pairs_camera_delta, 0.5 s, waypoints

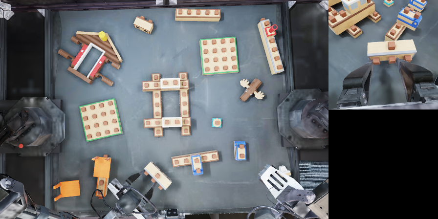R 316 207 702, 1 7 100, 72 69 -6, 57. L -53 226 783, 63 -53 57, 72 68 -15, 45. Camera 856, -1 -7 -100

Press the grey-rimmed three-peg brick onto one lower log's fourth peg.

R: position x=+0 y=+0 z=+0 rotation rx=-0.1 ry=-0.1 rz=+0.1 grip=+1 | L: position x=+22 y=-80 z=-51 rotation rx=-29.0 ry=+2.2 rz=-25.0 grip=-45
